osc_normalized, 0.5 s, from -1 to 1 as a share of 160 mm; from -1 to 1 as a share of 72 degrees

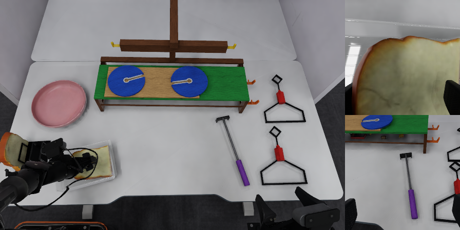R 96 -266 243, 84 18 -51, 17 -98 -7, 100. L 232 291 48, 37 -22 -90, 25 -91 32, 80. Camera 13 6 849, 45 -2 -89, -1 -100 2

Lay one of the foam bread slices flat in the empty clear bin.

[0.000, 0.000, 0.000, 0.000, 0.000, 0.000, -1.00, -0.011, 0.065, 0.193, 0.009, -0.005, 0.000, -0.61]
